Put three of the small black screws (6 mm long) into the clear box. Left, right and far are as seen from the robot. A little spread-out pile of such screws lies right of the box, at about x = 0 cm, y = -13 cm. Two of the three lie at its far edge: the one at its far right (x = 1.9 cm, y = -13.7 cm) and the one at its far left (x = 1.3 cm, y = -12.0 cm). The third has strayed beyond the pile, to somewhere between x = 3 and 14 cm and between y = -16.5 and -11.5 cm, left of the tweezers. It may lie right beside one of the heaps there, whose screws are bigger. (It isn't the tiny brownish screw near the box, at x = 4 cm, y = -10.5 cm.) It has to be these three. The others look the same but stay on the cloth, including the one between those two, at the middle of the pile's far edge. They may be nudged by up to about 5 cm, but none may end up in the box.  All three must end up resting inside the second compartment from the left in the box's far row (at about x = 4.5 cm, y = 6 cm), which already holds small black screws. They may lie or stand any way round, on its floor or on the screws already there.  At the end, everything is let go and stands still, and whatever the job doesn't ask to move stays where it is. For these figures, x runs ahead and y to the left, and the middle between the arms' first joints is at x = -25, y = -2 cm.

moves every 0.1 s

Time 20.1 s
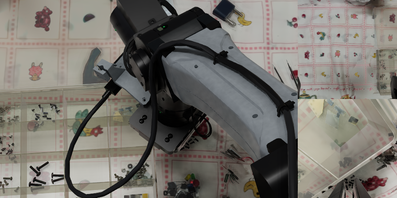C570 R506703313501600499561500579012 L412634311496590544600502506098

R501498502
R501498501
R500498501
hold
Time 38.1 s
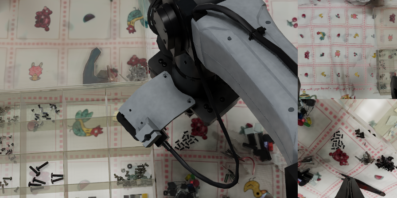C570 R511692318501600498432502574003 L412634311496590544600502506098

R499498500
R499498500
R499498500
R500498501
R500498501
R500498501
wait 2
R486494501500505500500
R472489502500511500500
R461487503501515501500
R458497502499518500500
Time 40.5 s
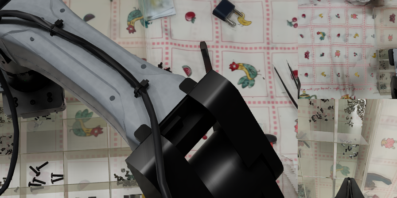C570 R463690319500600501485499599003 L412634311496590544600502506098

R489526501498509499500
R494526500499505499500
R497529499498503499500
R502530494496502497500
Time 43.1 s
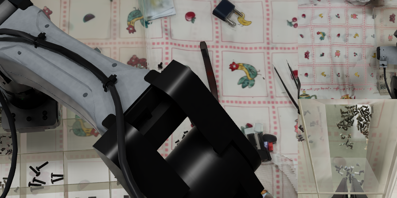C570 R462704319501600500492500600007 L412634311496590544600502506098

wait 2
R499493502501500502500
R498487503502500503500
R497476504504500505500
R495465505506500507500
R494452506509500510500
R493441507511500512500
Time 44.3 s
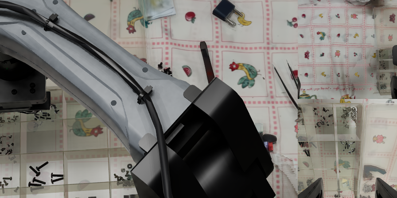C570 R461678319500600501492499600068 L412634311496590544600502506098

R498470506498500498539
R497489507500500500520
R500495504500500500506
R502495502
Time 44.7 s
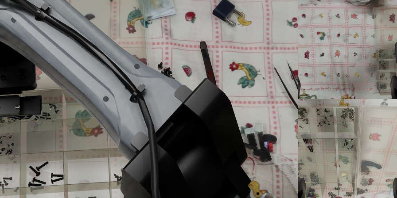C570 R460674320501600500492500600097 L412634311496590544600502506098

R502495502
R502495502
R501495502
R501497502
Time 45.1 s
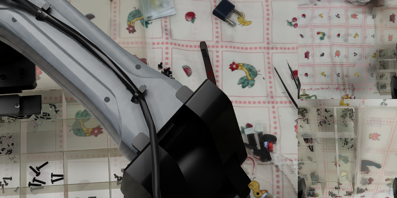C570 R460673320500600501492499600097 L412634311496590544600502506098

R500498501
hold
hold
hold
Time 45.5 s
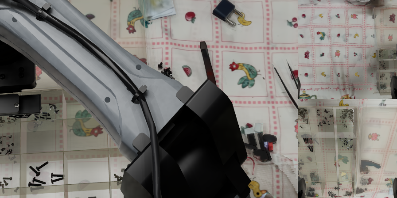C570 R460673320500600501492499600097 L412634311496590544600502506098

hold
hold
hold
hold
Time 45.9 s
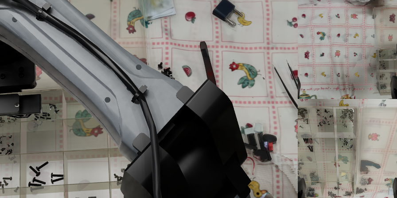C570 R460673320500600501491499600097 L412634311496590544600502506098

hold
hold
hold
hold
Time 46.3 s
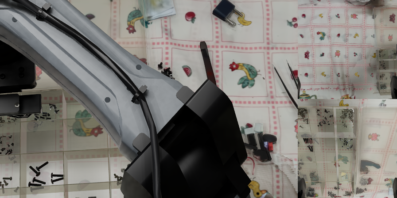C570 R460673320500600501491499600097 L412634311496590544600502506098

hold
hold
hold
hold
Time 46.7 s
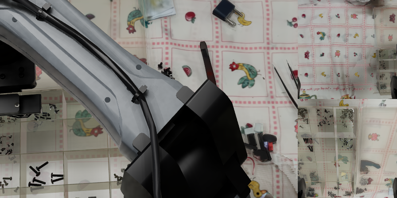C570 R460673320500600501491499600097 L412634311496590544600502506098

done
